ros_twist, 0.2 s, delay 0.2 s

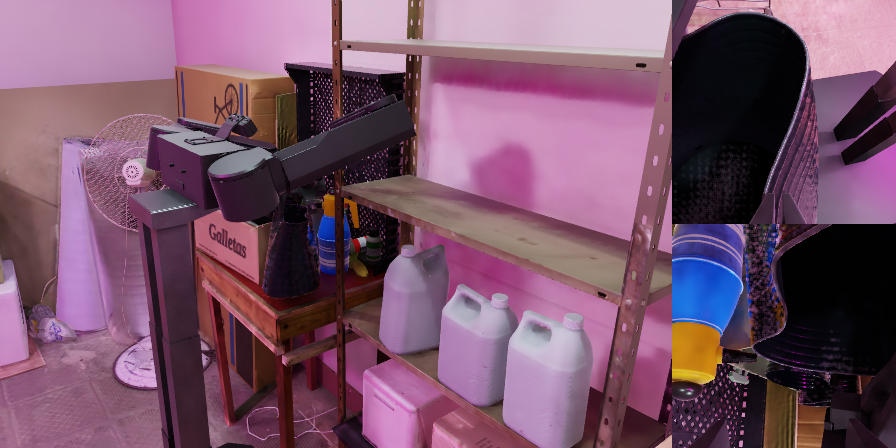R 362 141 350, 31 62 -72, -91 42 -4, 47. L 312 199 297, -26 -71 -65, -96 24 12, 3. Camera -502 -1208 848, 55 76 -34, 81 -59 0

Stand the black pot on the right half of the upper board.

right_twist: {linear: {x: 0.016, y: 0.027, z: -0.111}, angular: {x: -0.01, y: -0.02, z: 0.00}}
right_gripper: {position: 0.045}
left_twist: {linear: {x: 0.000, y: 0.000, z: 0.000}, angular: {x: 0.00, y: 0.00, z: 0.00}}
left_gripper: {position: 0.000}
